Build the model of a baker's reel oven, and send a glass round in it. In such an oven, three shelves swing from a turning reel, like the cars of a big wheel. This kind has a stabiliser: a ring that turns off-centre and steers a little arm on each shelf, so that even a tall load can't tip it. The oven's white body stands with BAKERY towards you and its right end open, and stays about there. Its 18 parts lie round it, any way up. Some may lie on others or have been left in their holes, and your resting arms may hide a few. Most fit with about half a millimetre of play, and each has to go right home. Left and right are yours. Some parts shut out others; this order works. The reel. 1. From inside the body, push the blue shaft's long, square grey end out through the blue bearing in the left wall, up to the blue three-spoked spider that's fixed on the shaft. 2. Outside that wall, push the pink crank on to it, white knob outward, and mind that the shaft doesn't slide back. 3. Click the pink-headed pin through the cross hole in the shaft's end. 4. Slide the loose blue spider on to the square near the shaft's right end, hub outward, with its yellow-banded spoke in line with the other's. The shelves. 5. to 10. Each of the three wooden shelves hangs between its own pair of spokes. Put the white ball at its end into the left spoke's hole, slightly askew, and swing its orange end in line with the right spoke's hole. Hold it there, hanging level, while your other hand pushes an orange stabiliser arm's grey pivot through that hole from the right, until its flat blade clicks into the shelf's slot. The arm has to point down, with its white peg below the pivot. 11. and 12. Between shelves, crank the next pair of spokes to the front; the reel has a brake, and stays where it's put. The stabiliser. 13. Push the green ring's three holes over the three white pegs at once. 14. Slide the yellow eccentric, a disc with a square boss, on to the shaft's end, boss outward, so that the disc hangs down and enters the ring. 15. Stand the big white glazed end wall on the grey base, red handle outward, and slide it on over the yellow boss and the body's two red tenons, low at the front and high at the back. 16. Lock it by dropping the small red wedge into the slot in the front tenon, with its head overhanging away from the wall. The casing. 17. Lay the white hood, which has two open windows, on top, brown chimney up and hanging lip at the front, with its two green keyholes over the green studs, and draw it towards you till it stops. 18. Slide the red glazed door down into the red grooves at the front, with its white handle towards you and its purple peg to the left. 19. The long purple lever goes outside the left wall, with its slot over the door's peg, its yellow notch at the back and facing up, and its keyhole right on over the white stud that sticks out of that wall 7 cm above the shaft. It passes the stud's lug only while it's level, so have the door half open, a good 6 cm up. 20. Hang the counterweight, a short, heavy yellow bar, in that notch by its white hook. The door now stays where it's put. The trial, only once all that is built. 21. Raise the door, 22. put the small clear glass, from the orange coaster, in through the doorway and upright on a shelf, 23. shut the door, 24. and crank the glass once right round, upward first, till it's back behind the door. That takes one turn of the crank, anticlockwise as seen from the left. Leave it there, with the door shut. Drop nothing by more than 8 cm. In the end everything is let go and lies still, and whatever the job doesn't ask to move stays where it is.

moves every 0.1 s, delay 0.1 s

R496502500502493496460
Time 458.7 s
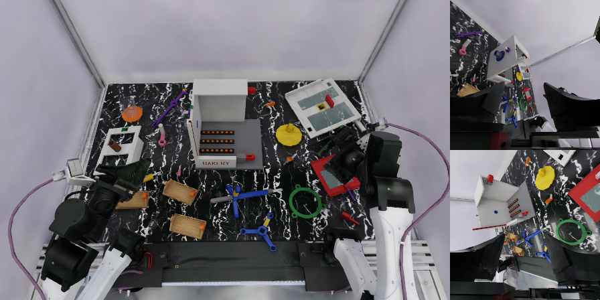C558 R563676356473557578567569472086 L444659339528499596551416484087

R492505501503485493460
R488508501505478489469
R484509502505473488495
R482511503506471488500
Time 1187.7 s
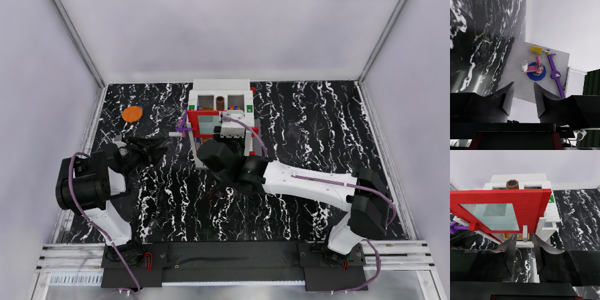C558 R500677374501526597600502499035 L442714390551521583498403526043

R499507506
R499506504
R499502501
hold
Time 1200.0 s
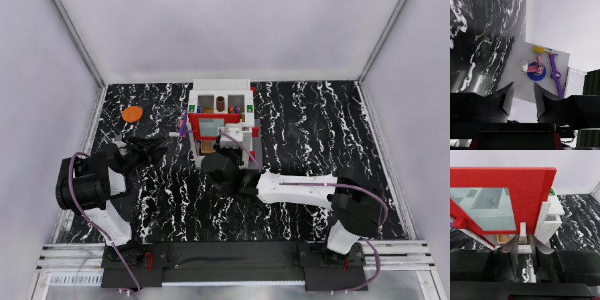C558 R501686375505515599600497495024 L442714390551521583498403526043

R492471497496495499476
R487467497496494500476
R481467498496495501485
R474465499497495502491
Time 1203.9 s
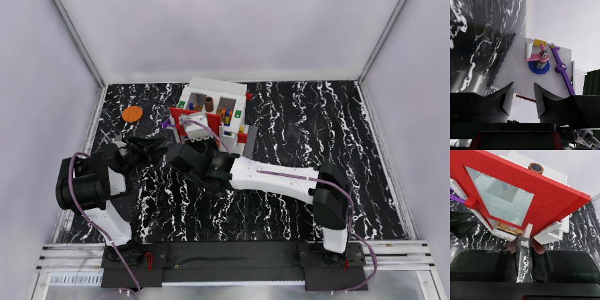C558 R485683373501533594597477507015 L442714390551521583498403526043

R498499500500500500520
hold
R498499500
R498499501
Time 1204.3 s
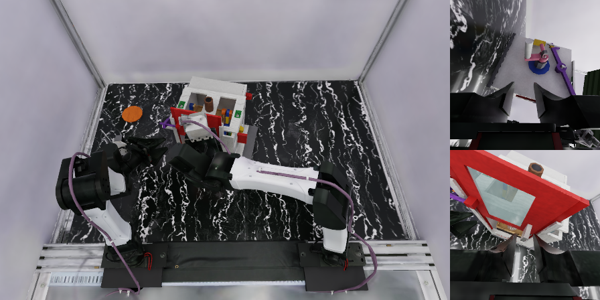C558 R485683373501533594597476508036 L442714390551521583498403526043

hold
hold
R498499500
R498499500
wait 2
R499502501
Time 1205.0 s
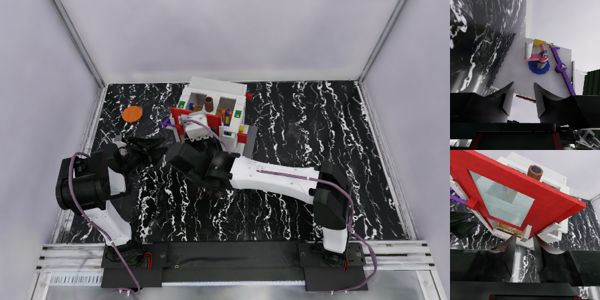C558 R485682373500533594597477508036 L442714390551521583498403526043

R499502501
R499502500
R499502500
R500502500
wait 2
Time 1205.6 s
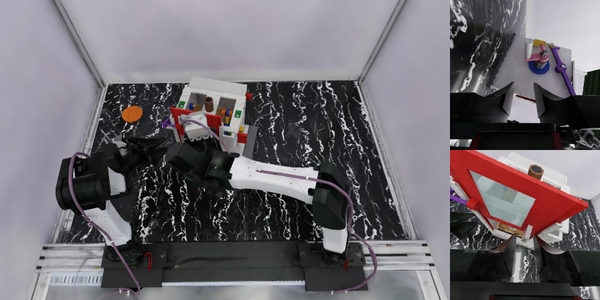C558 R485682373501533594597477507036 L442714390551521583498403526043

hold
R502501496 L505502493499509499460
R504503493500501499500 L511505486498517499460
R506503489500502498500 L514508481498524498470
R509503486500503498500 L516507481499528498500
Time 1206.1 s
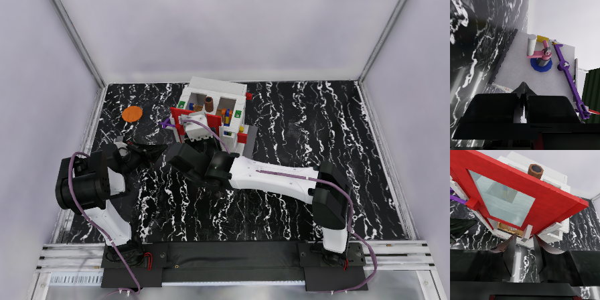C558 R485682373501533594597478507036 L443716388557522579499404528000

R506501479500503498500 L514506485500528498500
R502498475501502499500 L512505487500527499500
R493491474502500502500 L511503490500525499500
R485485475504499505500 L510503491500524498500
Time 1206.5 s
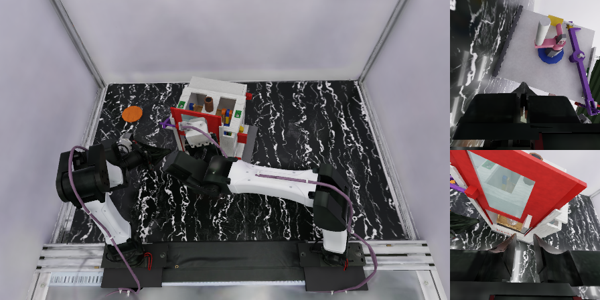C558 R485683367502534594597477506036 L447718385574523564504404529000

R479478485505497508500 L511503493500521498500
R479475493505496510500 L512503494500518498500
R483476500505497509500 L512501494500515498500
R486474505505497510500 L512498495501514498500
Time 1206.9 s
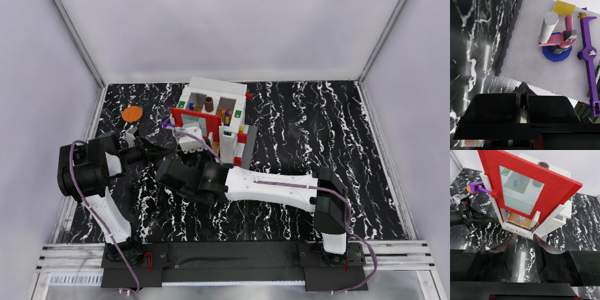C558 R479679362496532595598484509036 L448720386582523552509404528000

R488473506505497510500 L513497497502513499500
R490474507504497509500 L513496498502512499500
R493476506503498508500 L511496497502510498500
R495476505503498507500 L511496497501510498500
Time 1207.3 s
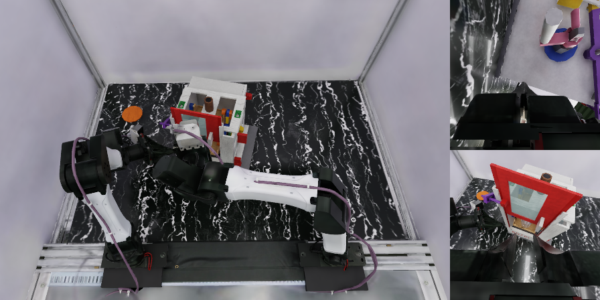C558 R476675363493529596599489511036 L450720386586524545513404526000

R496477506502498508500 L510496497501509497500
R497478507502498507500 L511495499501510497500
R498478507502498508500 L511494499502510497500
R498477507502498508500 L511494499502510497500
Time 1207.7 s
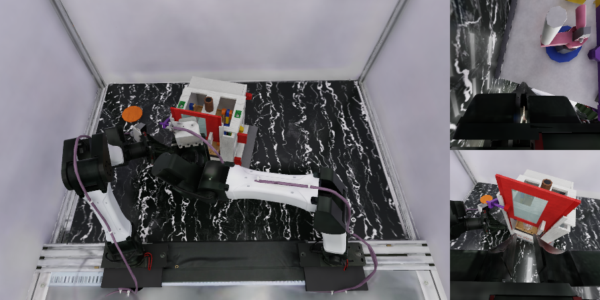C558 R475673364491527596599492511036 L451720387588524541514404525000

R498478506501498508500 L510493498502508497500
R499480504501498507500 L508494496501507497500
R500481503501498506500 L506494496501506497500
R500484502501498505500 L505493497501505497500
